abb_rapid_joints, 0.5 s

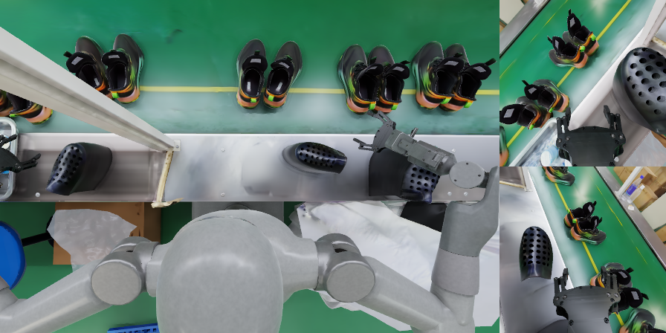R joints -70 59 75 -114 38 1 67, 321 -358 227, 52 60 -61, 86 -36 37, 70. L joints 75 64 -78 -79 -32 -4 -73, 274 603 170, 61 -31 -73, -67 -69 -27, 70. Camera 173 -11 989, 6 -3 -100, -1 -100 3
T_ROB_R: MoveAbsJ [-69.6,59.4,75.0,-114.1,37.9,1.1,67.4], vmax, fine, tool0;
T_ROB_R: g_MoveTo 70.4;
T_ROB_L: MoveAbsJ [75.1,63.9,-78.1,-78.9,-32.3,-4.3,-73.3], vmax, fine, tool0;
T_ROB_L: g_MoveTo 70.4;

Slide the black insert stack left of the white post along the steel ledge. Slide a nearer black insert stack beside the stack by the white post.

T_ROB_R: MoveAbsJ [-72.8,76.2,66.3,-105.6,28.5,-11.9,67.9], vmax, fine, tool0;
T_ROB_L: MoveAbsJ [74.4,66.1,-68.4,-71.8,-33.8,-17.4,-73.2], vmax, fine, tool0;
